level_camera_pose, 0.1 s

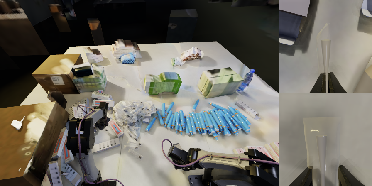R 224 866 227, -6 97 25, 97 0 24, 26. L -305 840 465, -24 97 11, 49 2 87, 2. Camera 882, -2 71 70, 100 2 0
R556716307494597525597500524026 L424710366476597511549502587002

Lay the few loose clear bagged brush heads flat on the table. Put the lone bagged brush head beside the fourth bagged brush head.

L424704367476596512549502587000
